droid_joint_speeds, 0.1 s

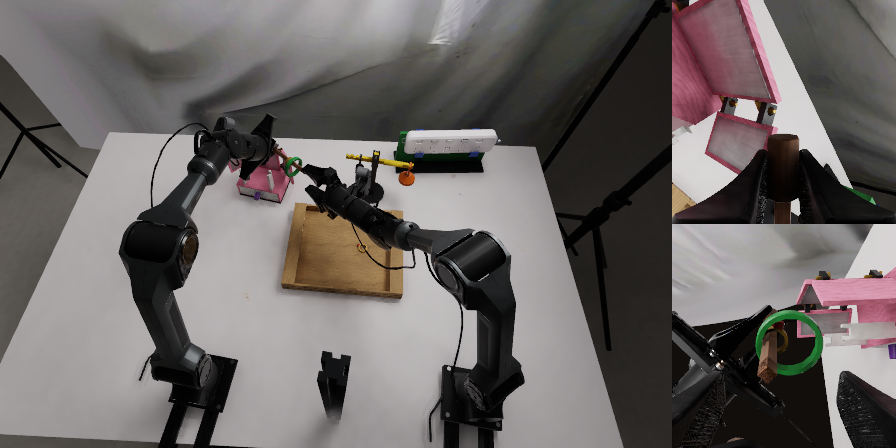R joints 35 117 -64 -21 -46 105, 427 81 205, 63 77 -6, -7 -3 -100, 66. L joints -1 113 -92 -19 33 -53, 519 187 209, 65 -26 -71, 58 -44 69, 17. Camera -119 -6 930, 51 2 -86, 5 -100 0

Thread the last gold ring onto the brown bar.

[-0.02, -0.07, 0.10, -0.01, -0.04, 0.00, 0.34, 0.00, 0.00, 0.00, 0.00, 0.00, 0.00, 1.00]
